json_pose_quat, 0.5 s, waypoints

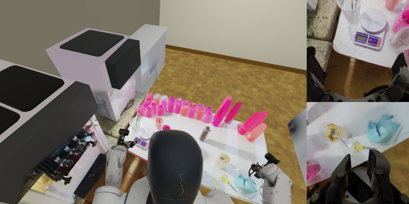R 244 -615 300, 41 -21 -89, -74 -64 -19, 30. L 455 247 271, 80 -12 -59, -16 -99 -1, 121. Camera -77 49 1285, 68 1 -73, 3 -100 1
{"right": {"position": [0.244, -0.615, 0.300], "rotation": [0.007, 0.874, -0.424, 0.236], "gripper": 0.030}, "left": {"position": [0.455, 0.247, 0.271], "rotation": [0.031, 0.888, -0.071, 0.453], "gripper": 0.121}}

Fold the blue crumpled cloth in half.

{"right": {"position": [0.180, -0.694, 0.126], "rotation": [0.026, 0.804, -0.577, 0.140]}}
